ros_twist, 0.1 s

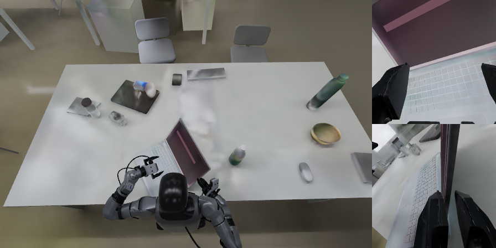R 149 -118 138, 79 58 -20, 39 -72 -57, 13. L 219 108 205, 50 -71 -49, -86 -33 -38, 78. Camera -83 -29 1189, 50 -1 -87, -1 -100 1

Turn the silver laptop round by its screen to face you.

right_twist: {linear: {x: 0.025, y: 0.015, z: -0.007}, angular: {x: 0.00, y: 0.00, z: 0.00}}
right_gripper: {position: 0.013}
left_twist: {linear: {x: 0.000, y: 0.000, z: 0.000}, angular: {x: 0.00, y: 0.00, z: 0.00}}
left_gripper: {position: 0.079}
